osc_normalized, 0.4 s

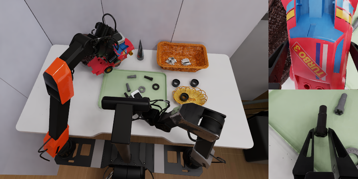R 241 10 56, 65 58 -49, 65 -76 -3, 20. L 435 108 190, 57 -23 -79, -70 -64 -32, 90. Camera -109 -34 799, 49 3 -87, 8 -100 1

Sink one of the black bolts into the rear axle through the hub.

[0.096, 0.097, 0.146, -0.266, -0.329, 0.051, 0.89, 0.000, 0.000, 0.000, 0.000, 0.000, 0.000, -0.07]
